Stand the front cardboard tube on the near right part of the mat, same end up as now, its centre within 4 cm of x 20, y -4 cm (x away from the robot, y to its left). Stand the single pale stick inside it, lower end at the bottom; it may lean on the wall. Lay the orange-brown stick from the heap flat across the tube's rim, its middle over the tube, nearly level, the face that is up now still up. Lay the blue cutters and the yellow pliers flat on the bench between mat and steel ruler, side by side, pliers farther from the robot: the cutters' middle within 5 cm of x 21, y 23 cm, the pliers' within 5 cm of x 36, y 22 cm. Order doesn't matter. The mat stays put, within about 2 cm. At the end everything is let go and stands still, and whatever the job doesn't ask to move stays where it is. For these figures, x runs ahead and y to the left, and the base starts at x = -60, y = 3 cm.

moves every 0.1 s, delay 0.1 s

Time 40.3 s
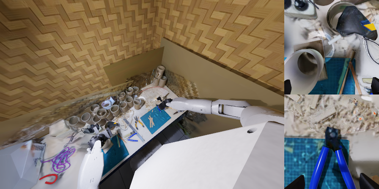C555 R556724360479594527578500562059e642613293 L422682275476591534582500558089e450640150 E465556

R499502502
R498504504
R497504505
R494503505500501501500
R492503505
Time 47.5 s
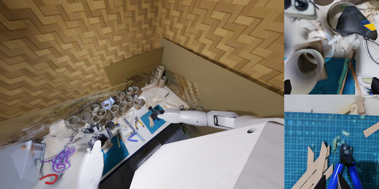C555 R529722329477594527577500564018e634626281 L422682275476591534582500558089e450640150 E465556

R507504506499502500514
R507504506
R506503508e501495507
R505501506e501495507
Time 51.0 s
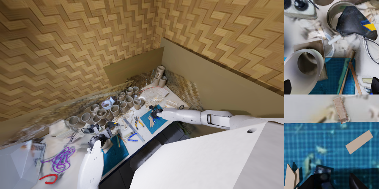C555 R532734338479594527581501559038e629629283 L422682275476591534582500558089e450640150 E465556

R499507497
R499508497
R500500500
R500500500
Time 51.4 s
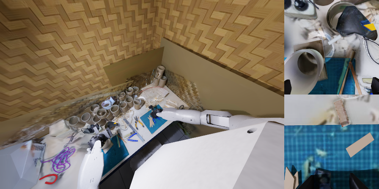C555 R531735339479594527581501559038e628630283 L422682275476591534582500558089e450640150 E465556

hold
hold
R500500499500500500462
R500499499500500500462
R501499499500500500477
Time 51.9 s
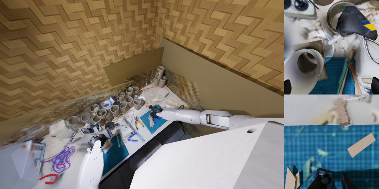C555 R531735338478594527580501559013e628630283 L422682275476591534582500558089e450640150 E465556

hold
hold
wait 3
R501493499500500500514
R501486499500500500505
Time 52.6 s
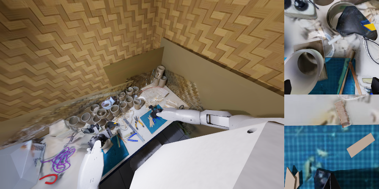C555 R531735338479594527580501559001e628630283 L422682275476591534582500558089e450640150 E465556

R503486497500502499522
R508490496501504498519
R509494492500504499536
R509497489499504499526
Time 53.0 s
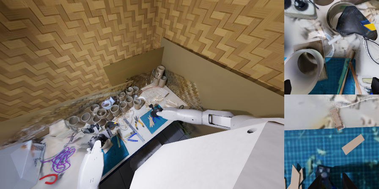C555 R532729339480594529583499556028e630629282 L422682275476591534582500558089e450640150 E465556

R510500490499504499532
R508501493500503500520
R506502494500503500510
R506503495500503500515
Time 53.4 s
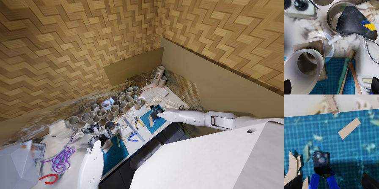C555 R535729335483594530585499552065e632628280 L422682275476591534582500558089e450640150 E465556

R505505495500502500514
R505506495500502500508
R504504496
R502503496
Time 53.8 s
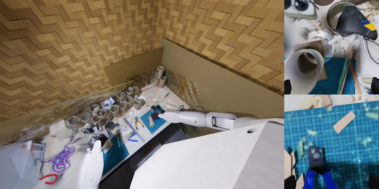C555 R537731334483594531587499550079e633628278 L422682275476591534582500558089e450640150 E465556

R501501498e498503494
Re498503494
R500501497
R500501497
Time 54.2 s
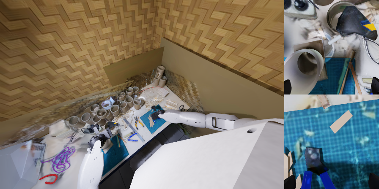C555 R537731335483594531587499549079e633629277 L422682275476591534582500558089e450640150 E465556

hold
hold
hold
hold
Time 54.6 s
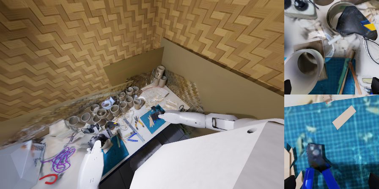C555 R537731334484594531587499549079e633629277 L422682275476591534582500558089e450640150 E465556

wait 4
R500502499
R501505498
R500505499
R499503500
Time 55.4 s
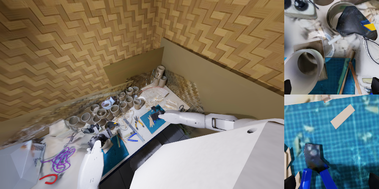C555 R538732334484594531587499549079e632629276 L422682275476591534582500558089e450640150 E465556

R498501500500501500486
R498500500500501500486
R498500500500500501482
R500500501500500500489
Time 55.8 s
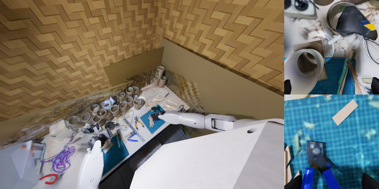C555 R538734333484594530587499549062e632630276 L422682275476591534582500558089e450640150 E465556

R501501501500500500489
R500502501500500500495
R500503500500500500495
R499502501
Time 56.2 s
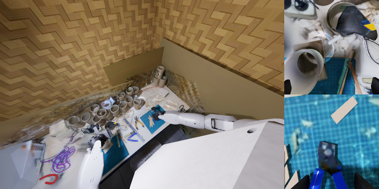C555 R538735333484594530587499549048e632630275 L422682275476591534582500558089e450640150 E465556

R498500502
R499500502
R499500502
hold
R499500502
R499500502501500500460
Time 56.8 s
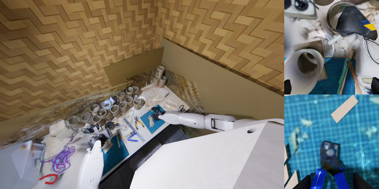C555 R538735333484594530587499549046e632630275 L422682275476591534582500558089e450640150 E465556

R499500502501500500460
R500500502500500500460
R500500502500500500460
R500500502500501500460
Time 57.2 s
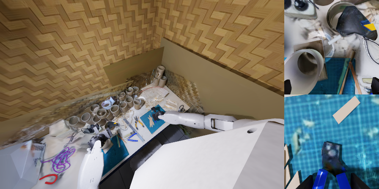C555 R538735333484594530587499549040e632630275 L422682275476591534582500558089e450640150 E465556

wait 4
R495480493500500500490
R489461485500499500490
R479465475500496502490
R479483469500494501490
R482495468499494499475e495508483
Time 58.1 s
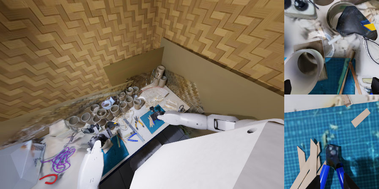C555 R532724328482593531586499551015e633630274 L422682275476591534582500558089e450640150 E465556

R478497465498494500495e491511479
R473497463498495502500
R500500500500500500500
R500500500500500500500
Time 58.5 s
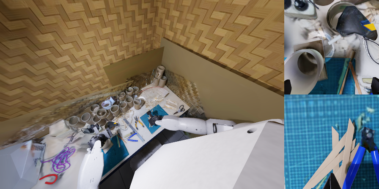C555 R524724316480594528582500557000e631633269 L422682275476591534582500558089e450640150 E465556

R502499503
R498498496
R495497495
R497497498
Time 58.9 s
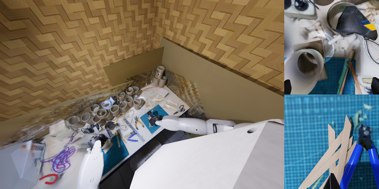C555 R526725317483594529582497557000e631633269 L422682275476591534582500558089e450640150 E465556

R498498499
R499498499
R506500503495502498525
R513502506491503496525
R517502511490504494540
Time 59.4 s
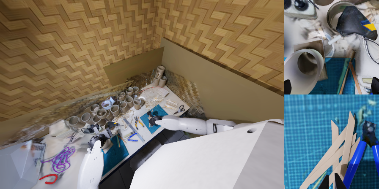C555 R527725316483596524583500556014e630633269 L422682275476591534582500558089e450640150 E465556

R518503512490505494528
R516503511491504495540
R513503509492503495528e499495518
R509501506494503496514e501492522
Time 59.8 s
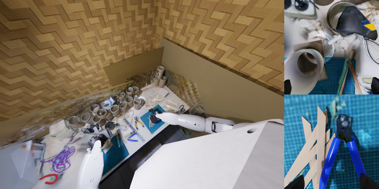C555 R534726320492599511586501550066e629633271 L422682275476591534582500558089e450640150 E465556

R508500509496502498515
R511500515499501498513
R510503510498501498507e503490521
R506502503e503488523
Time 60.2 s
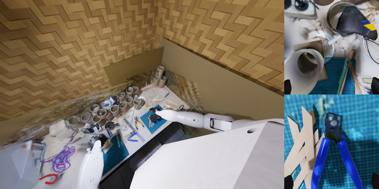C555 R536727321495600505588502548085e629631277 L422682275476591534582500558089e450640150 E465556

R506501508
R506501514
R505504509e501491516
R504503504e502490519
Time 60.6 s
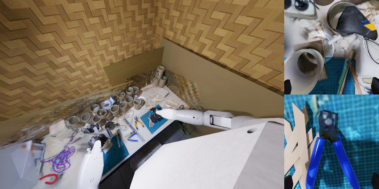C555 R537728322496600503588502548086e630629281 L422682275476591534582500558089e450640150 E465556

R504498507
R502496511
R501497506
R501499502
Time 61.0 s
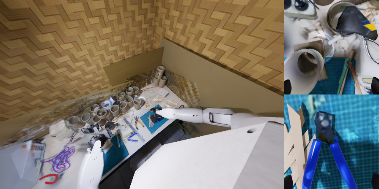C555 R538729323496600504588502548086e630627286 L422682275476591534582500558089e450640150 E465556

R502499501
hold
R502500501
hold
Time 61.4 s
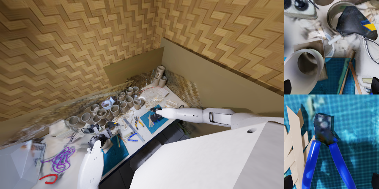C555 R538729323496600504588502548086e630626286 L422682275476591534582500558089e450640150 E465556

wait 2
R501504498500501498500
R503509496501501497500
R501511496
R496509495e495499508
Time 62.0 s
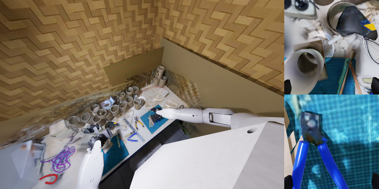C555 R541731323500600505588498547086e630627286 L422682275476591534582500558089e450640150 E465556

R496505498e497496512
R496500505
R500500505500500501494
R502500502500500500494
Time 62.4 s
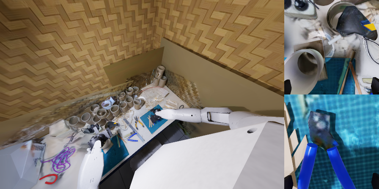C555 R539733323499600505588499547085e629626288 L422682275476591534582500558089e450640150 E465556

R503500502500500500491
R503501503500500500494e501493510
R504502503500500500492e501492511
R504501507500500500495
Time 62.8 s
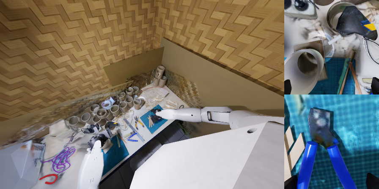C555 R540735321499600504588499547073e629625289 L422682275476591534582500558089e450640150 E465556

R503500509501500500495
R504501506
R503501504
R504501505
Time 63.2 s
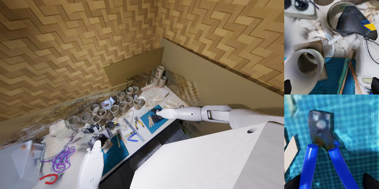C555 R541735323498600504588500547067e630624291 L422682275476591534582500558089e450640150 E465556

R503500504e500495507
R503500504e500496507
R502500505
R502500504
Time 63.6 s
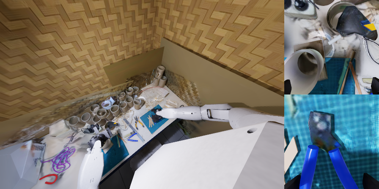C555 R541735323498600504588500548067e630623293 L422682275476591534582500558089e450640150 E465556

R502500503
R501500502
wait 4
R499499499499497499506
R496499498499495499506
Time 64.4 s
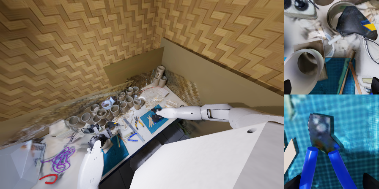C555 R541735324498600504588500548068e629623293 L422682275476591534582500558089e450640150 E465556

R496500498499496499500
R497500497
R498501498e498496508
R499502497e498495509
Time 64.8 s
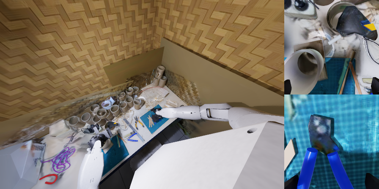C555 R541735325500600504586498552072e629623294 L422682275476591534582500558089e450640150 E465556

R499501498
R498501499
R498501499
R498501498
R499501498
R499501498
R498501498
R498501498
R498501498
R498500498
R499498498499501502500
R498498498499501502495
R497499498499501502495
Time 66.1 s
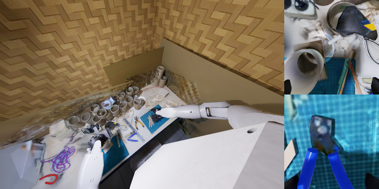C555 R541735325500600504586498552071e628622296 L422682275476591534582500558089e450640150 E465556

R497499496498500501494
R497499496
R498499496
R499499497
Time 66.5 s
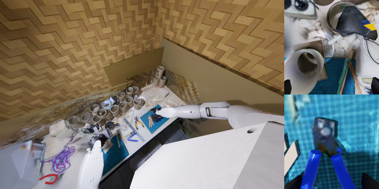C555 R541735325499600504586499551064e628622296 L422682275476591534582500558089e450640150 E465556

R498498498
R498498498
R498499499500500501495
R499499499500500500495
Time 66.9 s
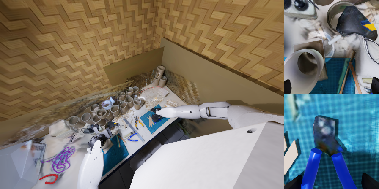C555 R541735324499600503586499551063e628622296 L422682275476591534582500558089e450640150 E465556

R500499500500500500490
R500499500500500500490
R500499500500500500490
R500499500500500500495
